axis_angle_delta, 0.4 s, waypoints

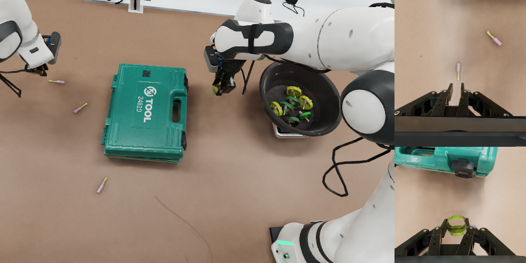R 545 -268 68, -14 12 -98, 98 15 -13, 45. L 574 329 65, 1 0 -100, -100 4 -1, 23. Camera -1 -2 851, 42 -20 -89, -6 -98 20

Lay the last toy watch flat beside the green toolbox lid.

right position: 0.0 3.6 0.3; rotation: 0.90 0.27 0.33 25.8; gripper: 0.5
left position: 0.0 0.0 0.0; rotation: 0.75 -0.27 0.60 0.1; gripper: 2.3
